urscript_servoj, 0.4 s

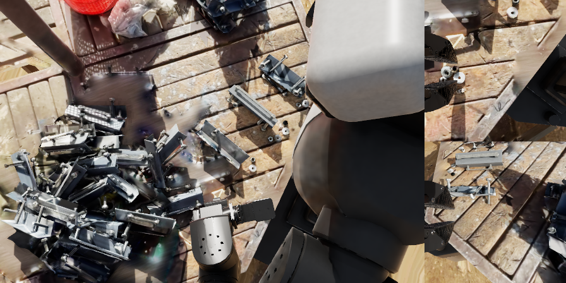R joints -28 -93 82 -105 -110 29 11, 157 -361 118, 4 50 -87, -18 -85 -50, 18. L joints -4 61 -65 -119 -53 9 -61, 135 205 35, -11 -8 -99, -60 80 0, 26. Camera 171 210 1165, 7 -15 -99, -90 -45 0
servoj([-0.4937, -1.6207, 1.4374, -1.8325, -1.9156, 0.5139, 0.1989]) # right
rq_move(206) # right
servoj([-0.0785, 1.0679, -1.1404, -2.0689, -0.9273, 0.1653, -1.0601]) # left
rq_move(183) # left

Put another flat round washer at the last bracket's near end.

servoj([-0.0380, 1.1085, -1.1146, -2.0782, -0.8793, 0.2215, -1.0031]) # left
rq_move(184) # left
